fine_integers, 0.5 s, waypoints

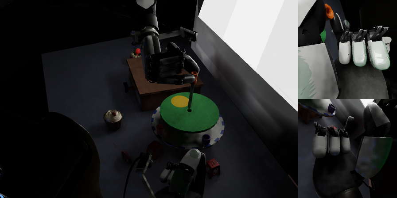R 460 -239 148, 78 15 61, -55 -30 78, 28, tips 30 101 70, 32 47 74, 19 75 5, 35 73 -7, 50 72 -24. L 518 -69 243, 56 -44 -70, -63 -78 -2, 14, tips 39 -97 65, 37 -57 67, 19 -76 8, 34 -74 -5, 46 -74 -24. Camera 222 -608 667, 25 73 -64, 95 -32 0
46048,-23869,14834,7572,7578,17953,2820,2980,10067,6957,3179,4699,7402,1924,7537,493,3527,7300,-719,4974,7209,-2415,51802,-6921,24326,25397,-9071,10650,1377,3917,-9726,6463,3713,-5723,6702,1917,-7595,807,3409,-7351,-535,4581,-7370,-2409

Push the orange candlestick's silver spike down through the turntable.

46035,-23831,14862,7544,7621,17891,3411,2984,10015,6948,3179,4755,7385,1924,7537,493,3526,7300,-720,4971,7208,-2418,51613,-6857,23726,25633,-9530,11299,0,3917,-9744,6467,3714,-5719,6704,1920,-7596,811,3406,-7351,-539,4579,-7369,-2412
